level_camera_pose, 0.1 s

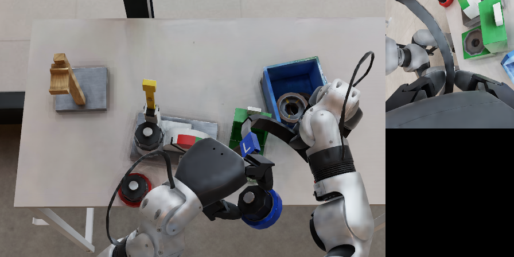R 176 897 297, -59 65 -47, 20 69 69, 9, tips -23 79 126, -23 96 123, -56 47 56. L 83 776 175, 56 81 -19, 70 -33 63, 42, tips 12 52 126, 11 102 132, 44 34 51. Camera 1029, 0 94 34, 100 0 0
R544724324441565453520569569009t500500500i500500500m500500500 L521694294556581481570467563042t500500500i500500500m500500500

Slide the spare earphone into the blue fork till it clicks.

R539725324433559455516570569000 L521691297563575479568460561024
